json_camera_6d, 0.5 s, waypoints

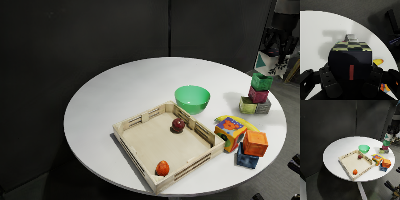R 451 -157 724, 5 83 56, 15 55 -82, 62. Camera 555, -5 -82 -57
{"arm": {"position": [0.451, -0.157, 0.724], "rotation": [0.988, -0.121, 0.099, 0.150, 0.552, -0.821], "gripper": 0.062}}

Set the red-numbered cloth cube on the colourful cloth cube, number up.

{"arm": {"position": [0.436, -0.169, 0.671], "rotation": [0.987, -0.123, 0.100, 0.152, 0.554, -0.819], "gripper": 0.023}}
